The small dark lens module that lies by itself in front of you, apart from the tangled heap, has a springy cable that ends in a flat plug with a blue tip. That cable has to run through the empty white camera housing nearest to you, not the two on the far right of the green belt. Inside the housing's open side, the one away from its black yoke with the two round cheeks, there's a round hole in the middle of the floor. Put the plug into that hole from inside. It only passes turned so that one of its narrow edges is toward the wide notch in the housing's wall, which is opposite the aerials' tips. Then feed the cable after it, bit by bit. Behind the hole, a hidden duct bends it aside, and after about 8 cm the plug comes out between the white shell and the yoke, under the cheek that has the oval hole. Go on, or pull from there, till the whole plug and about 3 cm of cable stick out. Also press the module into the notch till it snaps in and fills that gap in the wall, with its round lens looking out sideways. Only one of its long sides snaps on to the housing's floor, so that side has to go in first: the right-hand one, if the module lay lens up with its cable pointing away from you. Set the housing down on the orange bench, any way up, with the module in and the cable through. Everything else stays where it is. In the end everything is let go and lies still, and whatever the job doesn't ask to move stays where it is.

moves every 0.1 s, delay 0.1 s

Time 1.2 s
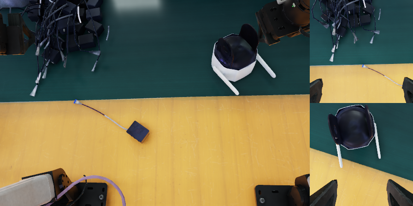C566 R551619335493597522595500530055 L421591330500584554600500499089

R469518516493492497491
R472518515493492497495
R481513509494494498500
R487512506495496498494
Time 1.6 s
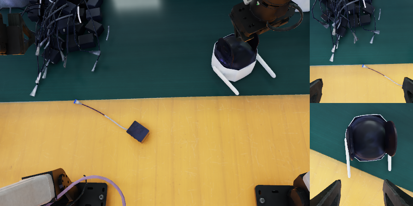C566 R541625341494599516592500539046 L421591330500584554600500499089

R490510505496497499494
R489511505497496499500
R490512504497496499500
R491510503497496499500
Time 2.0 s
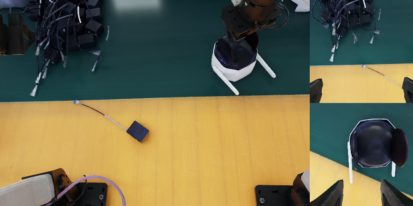C566 R539629343494599513591500541041 L421591330500584554600500499089

R492508503497497499500
R492506504497497499500
R492506503498497499500
R493506502498497499500
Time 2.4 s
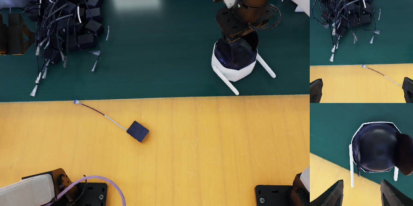C566 R536631345495599512590500543041 L421591330500584554600500499089

R494506501497497499500
R496505500497497499500
R497503499498498499500
R498501497
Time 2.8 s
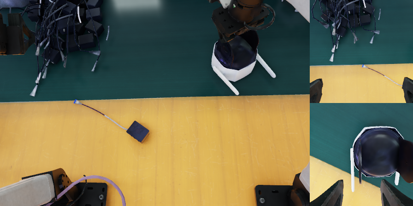C566 R535632346495599511590500544041 L421591330500584554600500499089

R498501497
R498501497
R499501497
R499501497
R500500498
hold
